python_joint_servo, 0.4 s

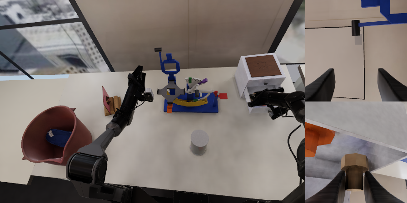R joints -9 110 -75 50 36 103, 483 -297 123, 60 32 -74, -49 87 -2, 19. L joints -6 92 -52 11 -45 83, 482 216 323, 96 -23 14, 15 2 -99, 52. Camera -6 1 892, 50 22 -84, 12 -98 -18
right.servo_j([-0.165, 1.920, -1.306, 0.877, 0.620, 1.793])
right.gripper.move(0.019)
left.servo_j([-0.104, 1.604, -0.904, 0.190, -0.791, 1.452])
left.gripper.move(0.052)

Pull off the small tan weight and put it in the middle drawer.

right.servo_j([-0.190, 1.947, -1.272, 0.984, 0.585, 1.694])
right.gripper.move(0.000)
left.servo_j([-0.103, 1.605, -0.904, 0.191, -0.792, 1.450])
